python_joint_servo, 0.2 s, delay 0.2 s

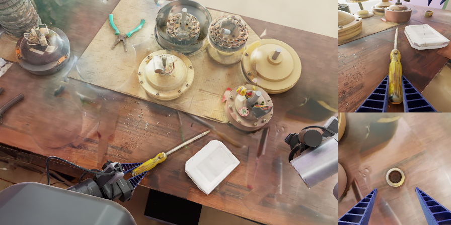R joints -66 -81 87 -88 -64 42 -18, 451 -460 72, 42 -22 -88, -47 -88 0, 79. L joints 7 27 -41 -103 22 5 103, 309 -5 17, 67 -65 -35, -70 -72 0, 25. Camera 128 -125 972, 36 8 -93, 22 -98 0
right.servo_j([-1.157, -1.409, 1.510, -1.541, -1.118, 0.727, -0.316])
right.gripper.move(0.079)
left.servo_j([0.125, 0.472, -0.715, -1.793, 0.377, 0.084, 1.803])
left.gripper.move(0.025)

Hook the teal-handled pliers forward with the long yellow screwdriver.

right.gripper.move(0.080)
left.servo_j([0.264, 0.549, -0.589, -2.115, 0.417, 0.272, 1.733])
left.gripper.move(0.000)
